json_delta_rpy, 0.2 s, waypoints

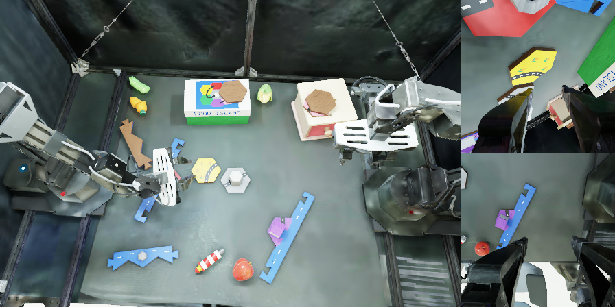R 3 -246 280, -1 -1 -100, 1 -100 1, 50. L 43 142 68, 53 -45 -72, 85 21 48, 32. Camera -271 19 890, 41 1 -91, 5 -100 1

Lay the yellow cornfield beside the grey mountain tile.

{"right": {"position": {"x": 0.0, "y": -0.1, "z": -0.1}, "rotation": {"roll": 0.1, "pitch": 0.0, "yaw": 0.0}, "grip": 0.84}, "left": {"position": {"x": 1.5, "y": -7.2, "z": 2.2}, "rotation": {"roll": -3.5, "pitch": 5.6, "yaw": 8.7}, "grip": 0.63}}
